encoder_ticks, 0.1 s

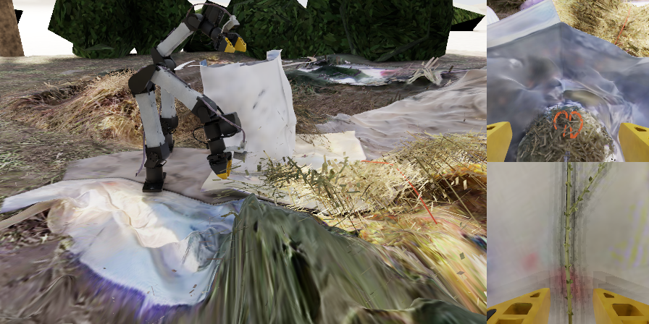R joints -20 79 46 -41 0 -4, 261 -346 75, 27 -9 -96, -28 -96 1, 29. L joints -23 89 128 -68 14 7, 328 77 482, 70 -55 -46, -61 -79 1, 75. Camera 210 -1986 628, 7 95 -29, 100 -7 1
1825,2949,2573,1583,2045,2008,29,1788,3055,3507,1274,2203,2124,75

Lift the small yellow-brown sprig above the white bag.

1824,2962,2560,1601,2038,1997,29,1788,3055,3507,1274,2203,2124,75
